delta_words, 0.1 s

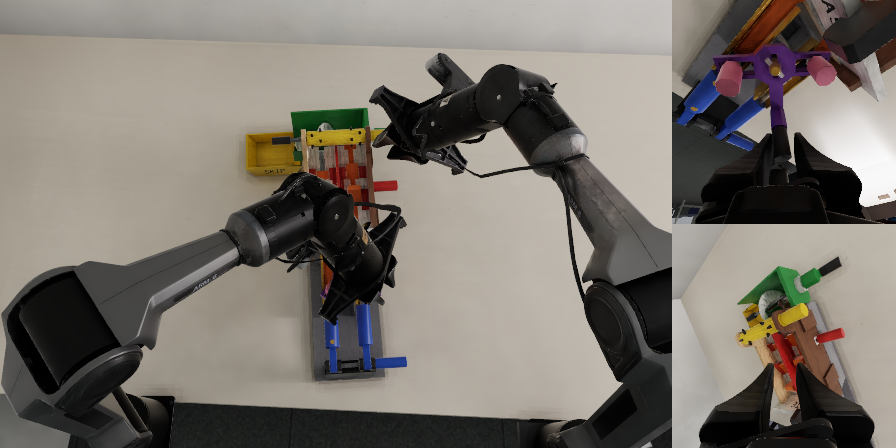R 70 648 388, -53 82 21, 73 57 -37, 21. L 56 702 191, 37 91 -17, 59 -9 80, 21. Camera 840, -1 93 38, 100 1 0

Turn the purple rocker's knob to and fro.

R tipaway 0 L left 1 down 1 away 2 tipaway 1 tipleft 1 close 1
